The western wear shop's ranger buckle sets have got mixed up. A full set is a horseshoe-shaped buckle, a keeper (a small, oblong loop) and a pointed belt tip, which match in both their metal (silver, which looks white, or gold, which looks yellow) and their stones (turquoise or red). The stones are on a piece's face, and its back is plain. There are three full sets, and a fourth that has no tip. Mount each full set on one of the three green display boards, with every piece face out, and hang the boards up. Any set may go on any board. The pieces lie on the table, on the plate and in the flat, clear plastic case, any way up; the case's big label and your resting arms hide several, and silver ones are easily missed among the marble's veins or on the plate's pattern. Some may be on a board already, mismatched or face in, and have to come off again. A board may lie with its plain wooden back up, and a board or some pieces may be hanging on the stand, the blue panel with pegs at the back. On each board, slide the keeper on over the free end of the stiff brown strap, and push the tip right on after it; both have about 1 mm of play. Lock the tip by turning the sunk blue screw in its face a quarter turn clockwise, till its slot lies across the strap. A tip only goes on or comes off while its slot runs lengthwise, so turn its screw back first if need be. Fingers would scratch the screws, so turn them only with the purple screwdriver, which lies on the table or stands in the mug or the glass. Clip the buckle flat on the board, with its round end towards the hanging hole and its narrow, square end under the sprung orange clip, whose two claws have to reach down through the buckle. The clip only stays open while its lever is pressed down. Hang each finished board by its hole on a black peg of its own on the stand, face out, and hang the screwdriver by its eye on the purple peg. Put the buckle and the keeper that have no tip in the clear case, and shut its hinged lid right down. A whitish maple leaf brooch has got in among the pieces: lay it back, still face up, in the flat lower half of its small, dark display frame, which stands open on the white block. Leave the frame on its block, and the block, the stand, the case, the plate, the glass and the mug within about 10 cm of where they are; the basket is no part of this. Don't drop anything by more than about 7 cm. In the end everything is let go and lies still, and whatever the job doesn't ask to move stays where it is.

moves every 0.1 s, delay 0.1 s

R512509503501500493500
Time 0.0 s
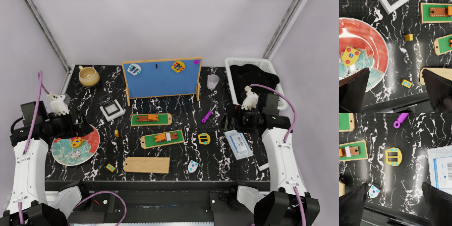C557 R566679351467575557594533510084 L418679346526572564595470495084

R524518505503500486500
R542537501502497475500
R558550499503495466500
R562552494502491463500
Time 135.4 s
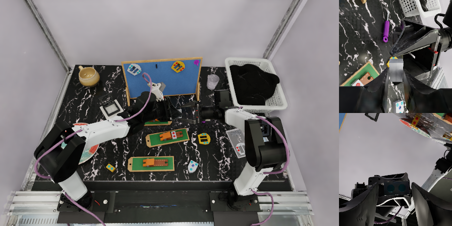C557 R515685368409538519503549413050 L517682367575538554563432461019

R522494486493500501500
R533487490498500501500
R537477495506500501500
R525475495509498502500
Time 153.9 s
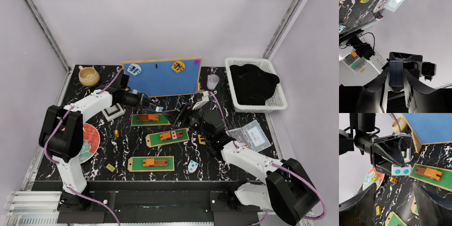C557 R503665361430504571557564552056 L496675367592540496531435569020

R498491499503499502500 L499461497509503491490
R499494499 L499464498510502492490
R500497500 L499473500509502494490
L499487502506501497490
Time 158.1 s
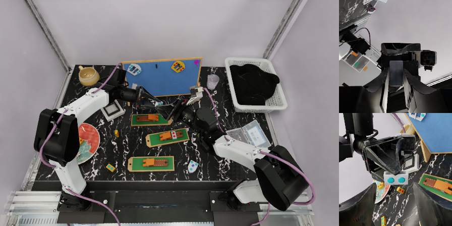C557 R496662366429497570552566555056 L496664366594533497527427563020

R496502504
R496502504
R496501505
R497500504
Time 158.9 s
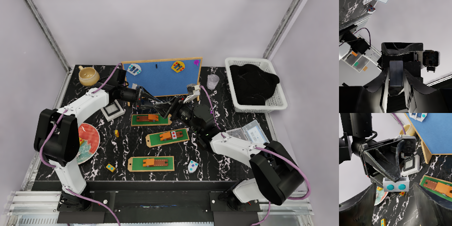C557 R494662368429498570552566554056 L496664366594533497527427563020

hold
hold
R501500500501500500470
R500500500501500500470
R500500500500500500479
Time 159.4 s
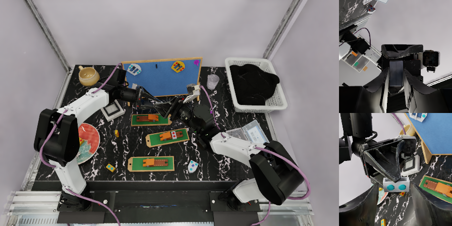C557 R494662368429498571552566554043 L496664366594533497527427563020

R500500500500500500490
R500500499500500500490
R500500499500499500490
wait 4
L500500500500500500514
L500500500500500500513
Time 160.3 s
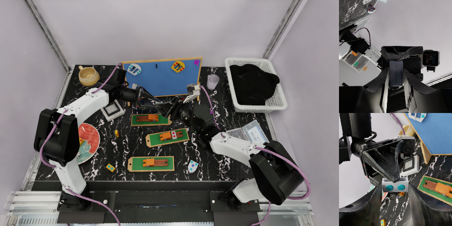C557 R494662368429498571552566554037 L496664366594533497527427563020

L500500500500500500511
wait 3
L500501498498500500500
L499501497496500500500
L487498495494501500500
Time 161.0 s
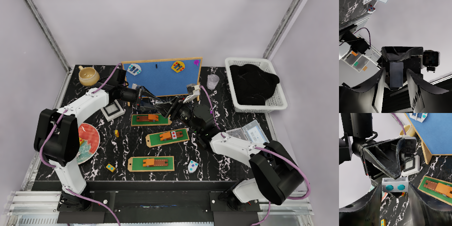C557 R494662368429497570552566555037 L496665366594533497527428564032

L475493493493501500500
L465486499499500499500
L460479505506500498500
R502499502 L472478504508501497500
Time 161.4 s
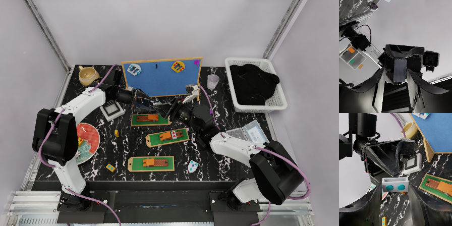C557 R493662367427498569550566556037 L489666366594535497527433569032

R502499502 L486478499508503496500
R502500502 L497483494505504496500
R501499502 L500485494504504496500
L501484495504504496500
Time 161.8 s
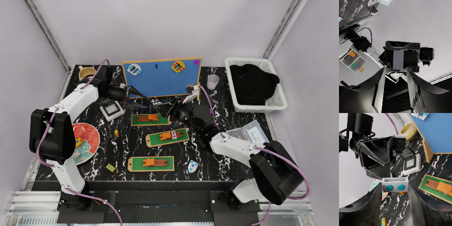C557 R493662367428498569551566555037 L483665368593536499527431567032

L501484496504503496500
L501485497504503497500
L500489498503502497500
L500492498
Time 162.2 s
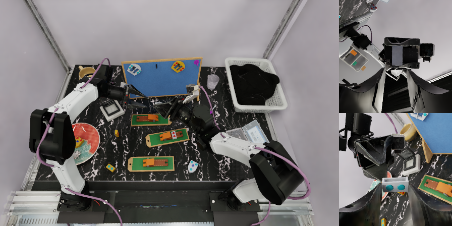C557 R493662367428498570551566555037 L483662367594533498527429565032

L500496499
L500498499
hold
hold
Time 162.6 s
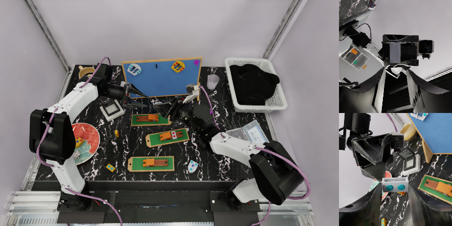C557 R493662367428498570551566555037 L484661367595532497526428564032

hold
hold
hold
L500502501
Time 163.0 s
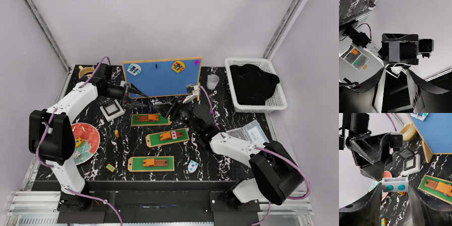C557 R493662367428498570551566555037 L483660367595532497526427563032

L500502501
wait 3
R499521496496499490490 L498506496507501501490
R498541493492498481490 L495511491514504500490
R498564483490493465490 L489523479529508500492
R499580474490488452490 L484533470541512500500
R503583461492481445490 L480541463551515500500
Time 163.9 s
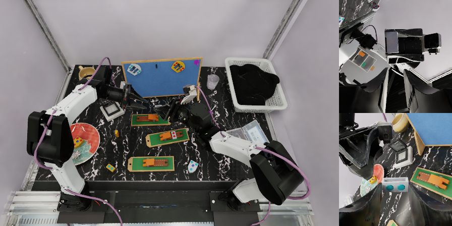C557 R493670367428513568560560552037 L482664362595532497529420552022

R509583453494476442490 L477544464557517499500
R521581447495471442490 L476546466561518499500
R529578443495467442490 L476548467562519499500
R537571439495463445490 L478548468563520499500
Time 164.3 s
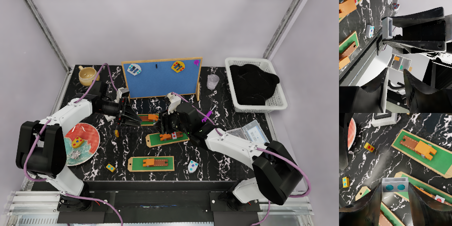C557 R493687356431549553570530565037 L476676349594534498534406506022

R541564437494460447490 L479547468563520499500
R546555437493457451490 L480546469564520498500
R549548438493455454490 L481546470563520498500
R549538443492456459490 L483544472563520498500
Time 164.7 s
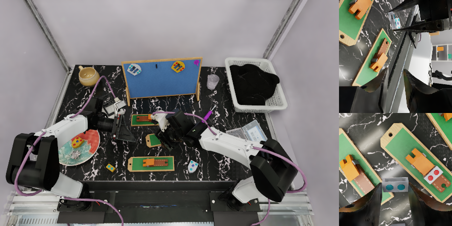C557 R501703341446579529551503586037 L470691338594535499530419450022

R547530447492457464490 L485542473563520498500
R536525458493462471490 L487539473562520498500
R527522467495467477490 L488536473560519498500
R513524478496477485490 L491528479550516498500
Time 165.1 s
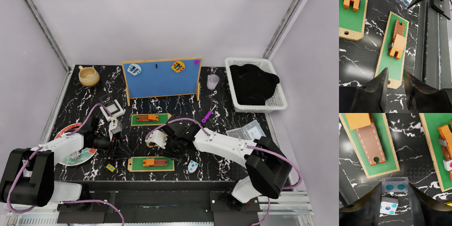C557 R509710329465593509516497599037 L465703327594535501516459410022

R503525486497485490490 L494522483540513498500
R501522489497491493490 L497512492526509498500
R500517490497495494490 L499506496515506498500
R501510491498496496490 L500503499507503498500
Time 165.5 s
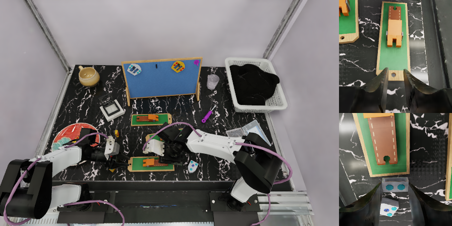C557 R510716326472596503502498600037 L463709322594534502503496400022

R503507492498497496490 L500502497
R504505493498497497490 L500502497
R505505493498498497490 L500502496
R505505492498498497490 L500503495497500499500
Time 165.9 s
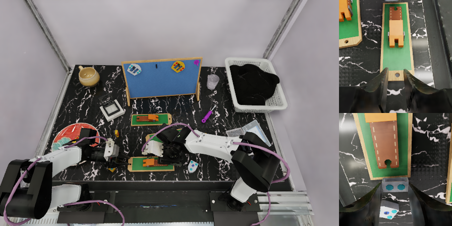C557 R509717325472596503501498600037 L463709323594534502501502400022

R505505492498498496490 L500503495496500499500
R505505492498498496490 L500503496496500500500
R506505493498498497490 L499502498
R506504495498499497490
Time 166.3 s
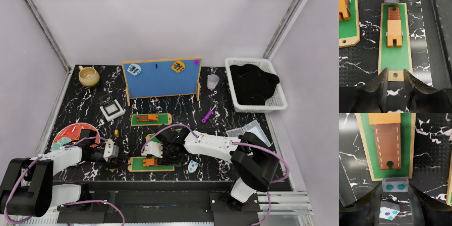C557 R509717325473596502500498600037 L463710322594533501501500400022

R506502496498499498490
R506502496
R505502497
R503502498
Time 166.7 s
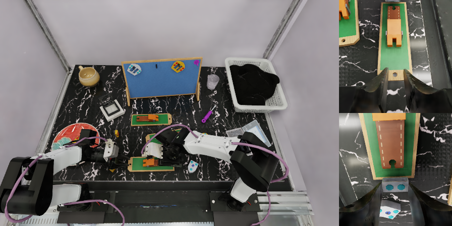C557 R510718324475597501499499600037 L463710322594533501501500400022

R502502499
R502502499
R501502499 L501499502
R501502498 L501499502
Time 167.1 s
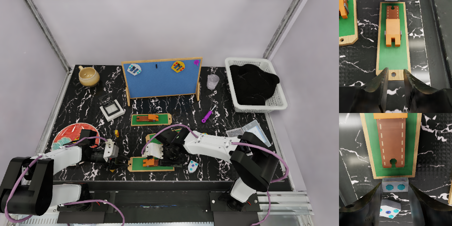C557 R510718324475597501498499600037 L463710322594533501501499400022

L501499502
L500499502
hold
hold
